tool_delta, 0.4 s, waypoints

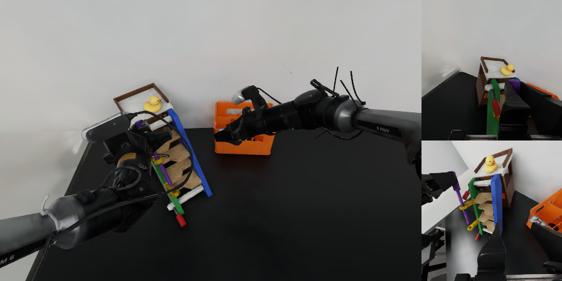R 17 431 402, -80 54 24, 49 37 79, 59. L -175 360 356, -17 26 95, 94 -24 23, 18. Camera 628, -3 76 65, 100 4 0

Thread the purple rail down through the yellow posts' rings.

R500500500500500500501 L489501496500500500487
